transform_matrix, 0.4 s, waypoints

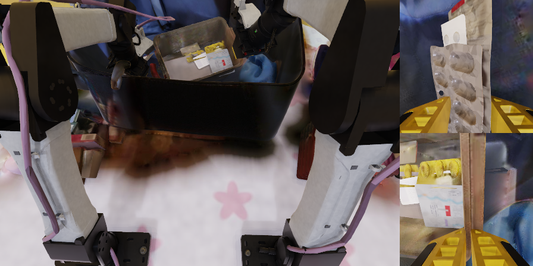R 499 -116 116, 34 32 -88, 45 -88 -14, 4. L 499 217 39, 34 18 -92, -40 -86 -31, 38. Camera 39 -18 530, 44 3 -90, 2 -100 -2
right matrix: 0.828 0.446 0.341 0.499 0.345 -0.883 0.317 -0.116 0.443 -0.145 -0.885 0.116; gripper: 0.004
left matrix: 0.849 -0.404 0.340 0.499 -0.480 -0.860 0.176 0.217 0.221 -0.312 -0.924 0.039; gripper: 0.038

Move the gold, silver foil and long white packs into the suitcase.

right matrix: 0.826 0.444 0.348 0.499 0.352 -0.888 0.297 -0.118 0.441 -0.123 -0.889 0.116; gripper: 0.000
left matrix: 0.876 -0.384 0.292 0.487 -0.452 -0.866 0.214 0.193 0.170 -0.319 -0.932 0.051
